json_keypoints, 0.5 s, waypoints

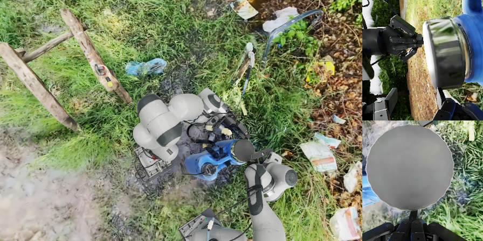R 375 -74 419, -5 36 -93, 96 -24 -14, 0. L 431 56 474, 24 -94 -25, 0 25 -97, 65. Camera -28 3 1780, 15 24 -96, 85 -53 0
{"right": {"points": [381.1, -116.9, 530.8, 365.5, -71.5, 420.4, 385.1, -76.3, 417.5]}, "left": {"points": [402.3, 168.8, 504.0, 430.6, 66.8, 433.3, 430.8, 45.3, 515.4]}}

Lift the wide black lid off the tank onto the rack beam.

{"right": {"points": [345.5, -103.9, 551.1, 331.6, -57.8, 440.7, 350.8, -62.6, 438.1]}, "left": {"points": [354.7, 148.3, 502.4, 375.5, 44.3, 431.9, 378.3, 23.7, 514.3]}}
